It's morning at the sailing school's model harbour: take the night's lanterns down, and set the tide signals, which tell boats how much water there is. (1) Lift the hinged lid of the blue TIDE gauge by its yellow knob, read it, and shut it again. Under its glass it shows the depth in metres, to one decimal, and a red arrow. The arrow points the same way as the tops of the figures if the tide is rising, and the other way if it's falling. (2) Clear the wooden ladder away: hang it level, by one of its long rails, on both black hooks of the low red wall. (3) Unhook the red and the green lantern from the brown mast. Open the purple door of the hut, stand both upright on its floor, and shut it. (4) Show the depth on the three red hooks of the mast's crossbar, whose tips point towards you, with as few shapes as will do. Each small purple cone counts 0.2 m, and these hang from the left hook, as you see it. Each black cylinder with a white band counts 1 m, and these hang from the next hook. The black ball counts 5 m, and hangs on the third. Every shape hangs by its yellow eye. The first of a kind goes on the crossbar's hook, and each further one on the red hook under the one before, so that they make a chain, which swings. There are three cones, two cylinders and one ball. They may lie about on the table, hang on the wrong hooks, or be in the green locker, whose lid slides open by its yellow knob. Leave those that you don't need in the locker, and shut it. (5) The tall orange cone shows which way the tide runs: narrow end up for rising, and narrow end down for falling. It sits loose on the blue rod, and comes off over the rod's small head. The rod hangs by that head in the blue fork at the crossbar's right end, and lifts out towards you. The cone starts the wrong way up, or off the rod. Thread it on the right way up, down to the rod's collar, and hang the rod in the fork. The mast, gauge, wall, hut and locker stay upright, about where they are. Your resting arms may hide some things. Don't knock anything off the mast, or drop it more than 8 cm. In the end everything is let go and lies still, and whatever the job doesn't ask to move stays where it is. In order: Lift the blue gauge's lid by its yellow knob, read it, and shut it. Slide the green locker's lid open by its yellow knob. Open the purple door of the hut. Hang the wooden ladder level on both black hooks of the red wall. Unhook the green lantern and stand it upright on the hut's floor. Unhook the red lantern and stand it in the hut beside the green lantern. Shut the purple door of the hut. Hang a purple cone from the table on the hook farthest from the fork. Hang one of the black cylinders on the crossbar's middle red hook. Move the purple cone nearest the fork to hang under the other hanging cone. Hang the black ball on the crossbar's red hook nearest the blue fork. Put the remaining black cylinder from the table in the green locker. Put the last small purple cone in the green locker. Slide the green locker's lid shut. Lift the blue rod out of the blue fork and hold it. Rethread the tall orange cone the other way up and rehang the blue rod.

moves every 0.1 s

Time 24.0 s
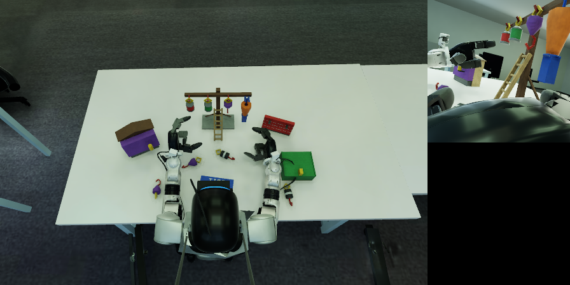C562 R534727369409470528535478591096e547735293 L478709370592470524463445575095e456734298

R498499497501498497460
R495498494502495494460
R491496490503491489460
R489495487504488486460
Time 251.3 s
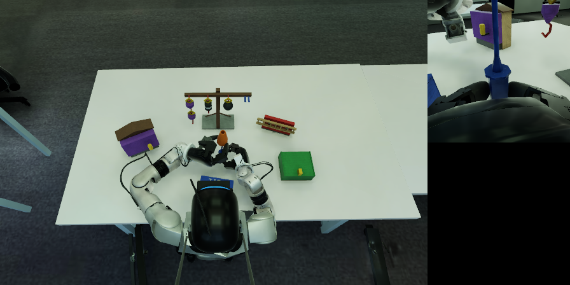C562 R505730353407522530531504595018e544734297 L504701353571501571571503429038e436703314

L499520501
L499520501
L499521501
L500521501
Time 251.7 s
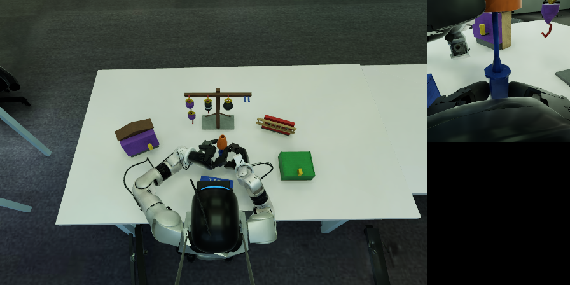C562 R505730353407522530531504595018e544734297 L504708353571501571571502429038e438707313

L500514501
L499512501e503500502
L499512500e503499502
L500513501
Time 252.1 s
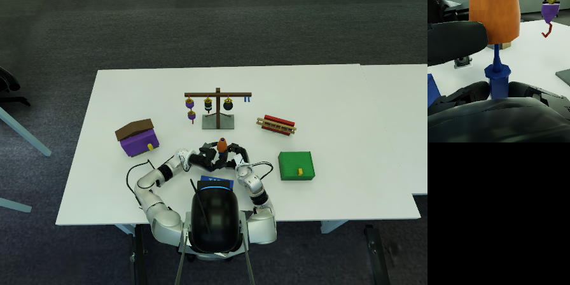C562 R505730353407522530531504595018e544734297 L504712353571500571571504429038e439708313

L500508501
L499507501
L499508501500500501490
L500509501
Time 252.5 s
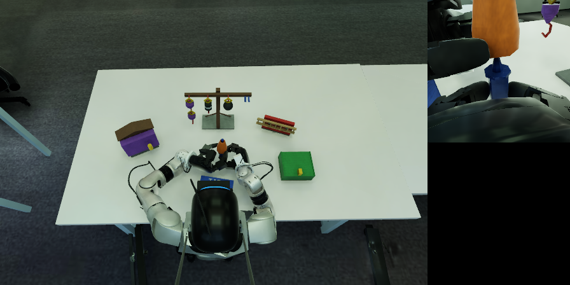C562 R505730353407522530531504595018e544734297 L504715353571500571571504429038e440709314

L500509501
L500510500
L500507500
L500503500
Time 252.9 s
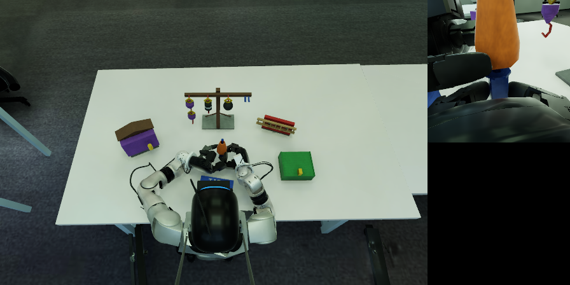C562 R505730353407522530531504595018e544734297 L504718353571501571571504429038e441711313

Le501496503
Le501496503
hold
hold
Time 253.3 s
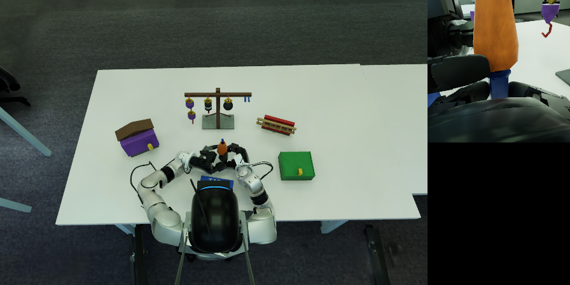C562 R505730353407522530531504595018e544734297 L504718353571501570570504429038e441710314

hold
hold
L500501501500499500521
L500500500500499500521
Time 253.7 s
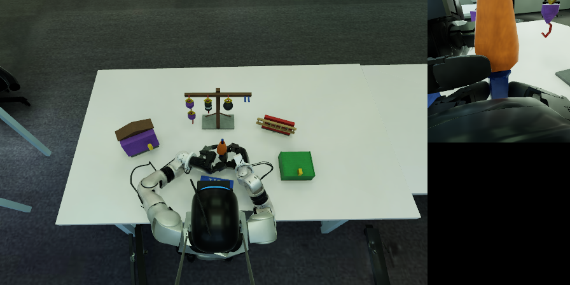C562 R505730353407522530531504595018e544734297 L504718353570501571571504430040e441710314

L500499500500500500514
L501500499500501500511
L501499499500501500508
L501500500500500500507
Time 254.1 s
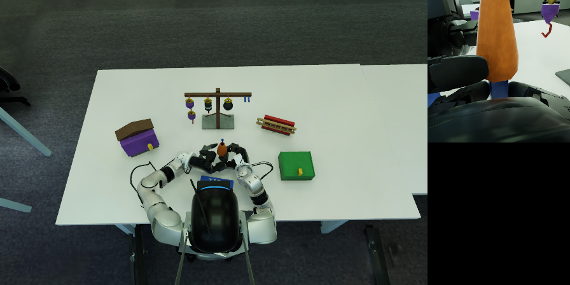C562 R505730353407522530531504595018e544734297 L504718353571501571571504430048e441710314

L501500500500500500506
L500500500500500500505
L500500500500500500505
L498501498500500500505
L496501496500500500505
L493501492500500500505
L491500489500500500505
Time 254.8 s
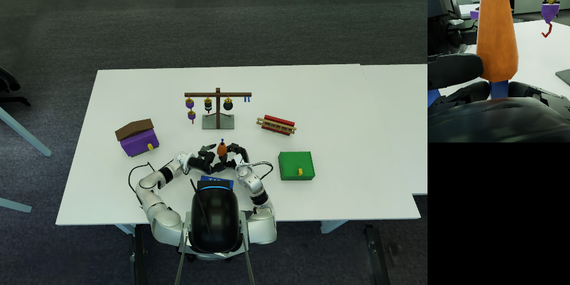C562 R505730353407522530531504595018e544734297 L502718352570501571571504430049e439710313

L493500490500501500505
L494500491500501500505
L494501492500500500505
L493501493501500500505
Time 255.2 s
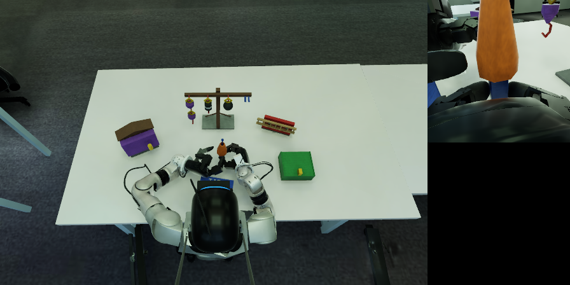C562 R505730353407522530531504595018e544734297 L499718350570501571571504430049e436709311

L494501492501500500505
L494501493e495494499
L494501492e495494499
L497501495
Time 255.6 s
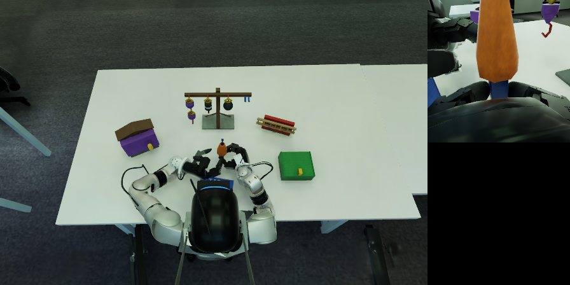C562 R505730353407522530531504595018e544734297 L498718347570501571571505430049e434707311

L498501498
hold
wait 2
R505497509501502500490 L497490500499500495496
R511493517502504501490 L496479501498499492500
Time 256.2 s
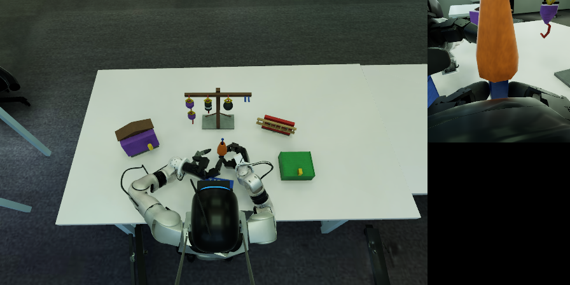C562 R505729354407522531532503595018e544733298 L497716347570500571571502430049e434707310

R518489525503507501490 L493467502497497486500
R522487529503510501490 L491461503497496483500
R518490523502508500490 L492470503498496487500
R520490523501509499490 L493478507499495487500
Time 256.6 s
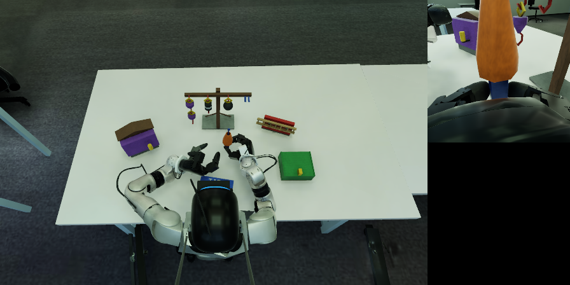C562 R511725363410520539540500592018e545730303 L495706348566491574573489433049e432705309

R523489525501510499490 L492483511499493486500
R519490521501509499490 L493487510499494488500
R521491522499510499490 L493489510499493492500
R523489524499512499490e504484515 L494491509498493494500
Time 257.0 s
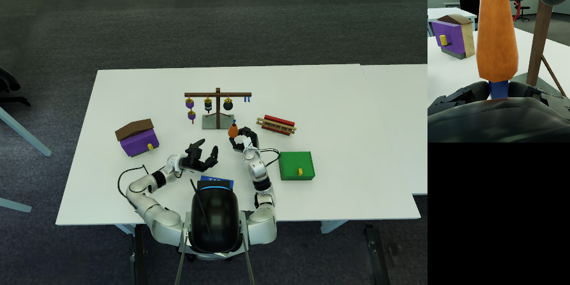C562 R517721371415521549550499587018e545726307 L492702351559484579576479439049e433707309

R521490521499511499490e505485513 L496493508498493495500
R517493517498509500490 L498496503499497497500
R513493516498507501490 L499498501
R515492516498508501490
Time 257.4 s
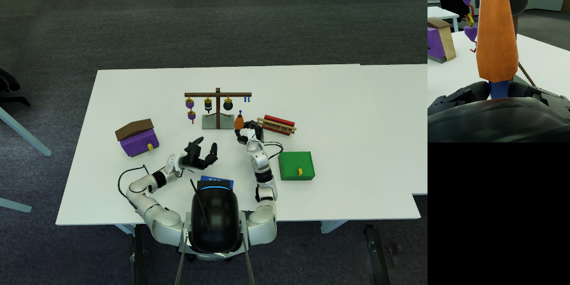C562 R522718377421522557558501581018e545722311 L492701353555483582578475442049e433707309

R514494513498507500490
R511495509499506500490
R508496507499505499490
R508495507500504499490
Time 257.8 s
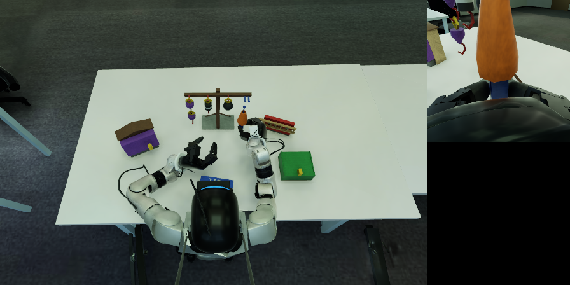C562 R526717380424524561563503577018e545719314 L492700353555483582578475442049e433707309

R506494507500504500490
R506495507499504500490
R507494508500504500490
R506495507500503499490
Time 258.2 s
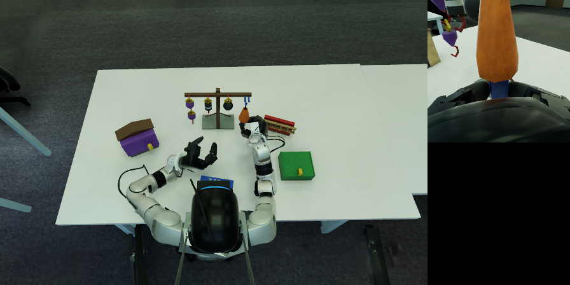C562 R527716383427524563566504575018e544717315 L492700353555483582578475442049e433707309

R504496504
R503496502
R502496501
R502496501
R502496501
R502496501
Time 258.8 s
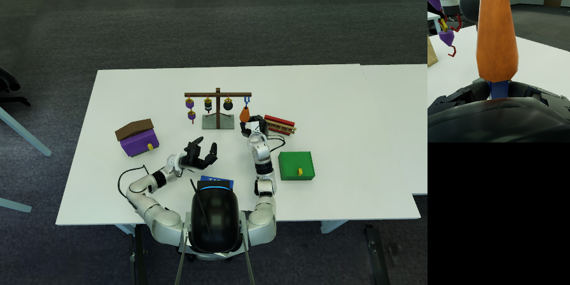C562 R528716383427525564567504574018e544717315 L492700353555483582578475442049e433707309

R501496501
R500497501
hold
hold
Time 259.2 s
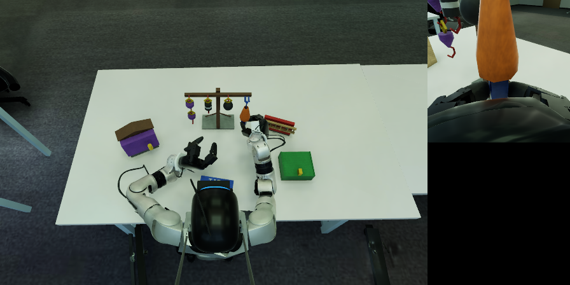C562 R528716383428525564567503574018e544717316 L492700353555483582578475442049e433707309

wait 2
R501500503
R501500506
R501501506
R500502506
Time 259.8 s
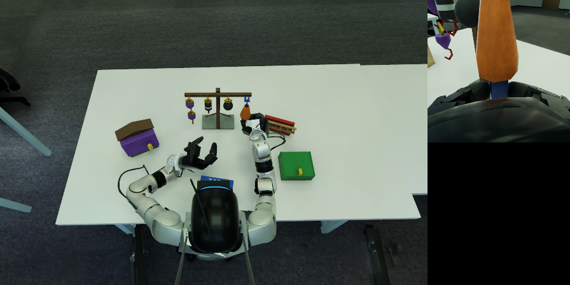C562 R529715385428524565567503574018e544715316 L491700353555483582578475442049e433707309

R500502507
R500501506
R500502503
hold
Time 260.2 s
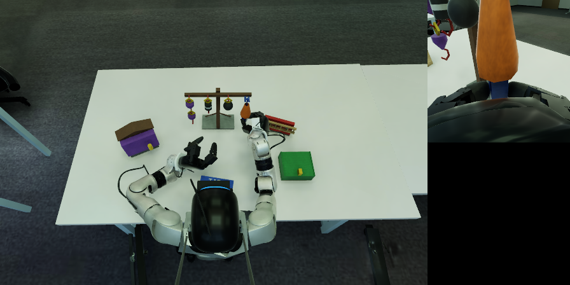C562 R529715387428524565567503574018e544714317 L491700353555483582578475442049e433707309

hold
hold
R499502503
R499503506
R499503506
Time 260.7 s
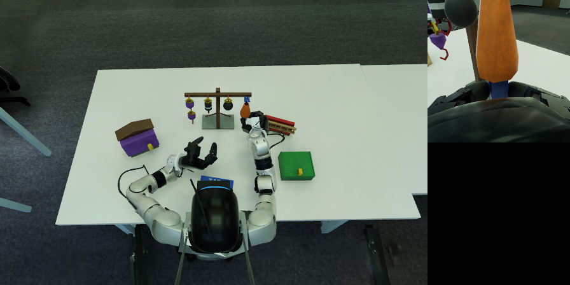C562 R528716388428524565567503574018e544714317 L491700353555483582578475442049e433707309

R500504504
R499506503
R499506503
R500505502
